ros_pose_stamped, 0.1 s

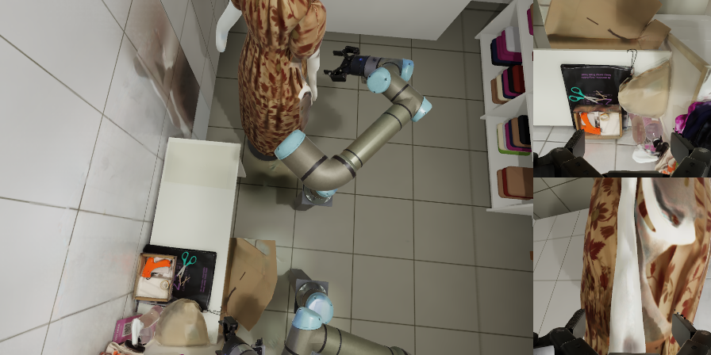R 60 -738 435, 79 -36 -49, 37 93 -10, 88. L 375 336 438, 50 1 -87, -1 100 1, 88. Camera 250 -13 1454, 2 -20 -98, -100 -10 0
right_pose: {position: {x: 0.0598, y: -0.7381, z: 0.4346}, orientation: {x: 0.136, y: 0.851, z: -0.136, w: 0.489}}
right_gripper: {position: 0.0876}
left_pose: {position: {x: 0.3750, y: 0.3363, z: 0.4377}, orientation: {x: -0.002, y: 0.966, z: 0.003, w: 0.257}}
left_gripper: {position: 0.0876}

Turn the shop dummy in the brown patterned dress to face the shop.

right_pose: {position: {x: 0.0655, y: -0.7413, z: 0.4312}, orientation: {x: 0.137, y: 0.851, z: -0.137, w: 0.489}}
